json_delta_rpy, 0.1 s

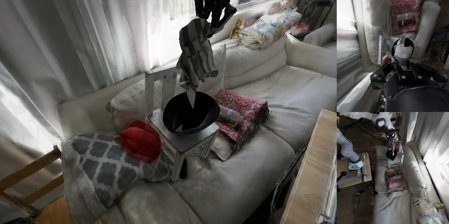R 571 46 660, 23 -1 -97, -97 10 -23, 26. Camera 273 534 843, 53 -50 -69, -73 -68 -7

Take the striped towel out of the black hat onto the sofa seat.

{"arm": {"position": {"x": -3.2, "y": -12.6, "z": -0.9}, "rotation": {"roll": 0.4, "pitch": 0.9, "yaw": -4.2}, "grip": 0.00}}
